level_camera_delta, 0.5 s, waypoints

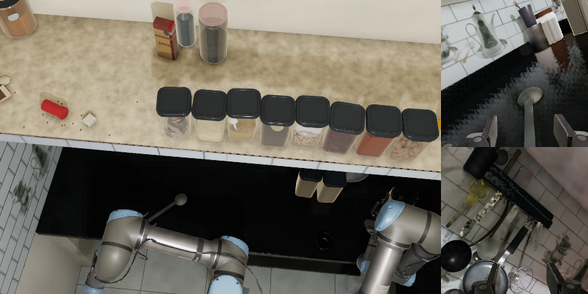R 688 1776 705, 38 -23 90, 71 -56 -44, 50. L -328 2173 752, 72 8 69, 61 42 -68, 60. Camera 2228, 0 89 46, 100 0 0

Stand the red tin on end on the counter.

R499500499500500500501 L430440490497516525501
